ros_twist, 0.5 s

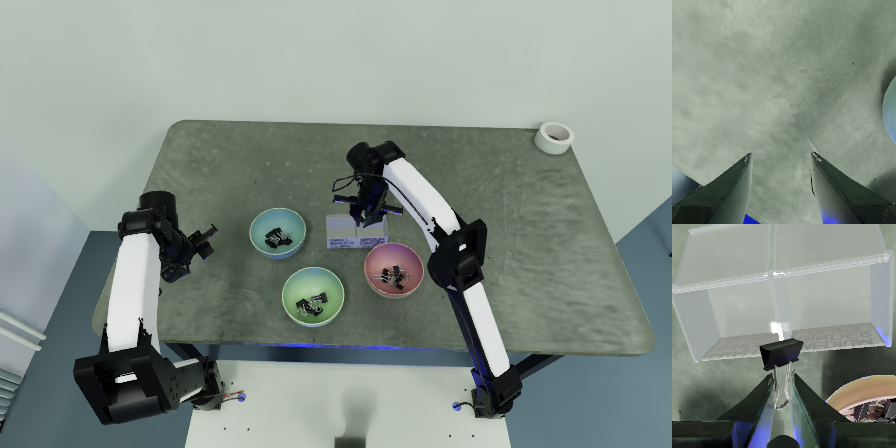R 396 -26 108, -3 15 -99, -11 -98 -14, 9. L 238 345 163, 24 0 -97, 65 -74 16, 35. Camera -162 34 922, 56 0 -83, 2 -100 1

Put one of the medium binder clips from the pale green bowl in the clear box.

right_twist: {linear: {x: 0.030, y: -0.019, z: -0.002}, angular: {x: 0.04, y: -0.05, z: 0.13}}
right_gripper: {position: 0.000}
left_twist: {linear: {x: 0.000, y: 0.000, z: 0.000}, angular: {x: 0.00, y: 0.00, z: 0.00}}
left_gripper: {position: 0.034}
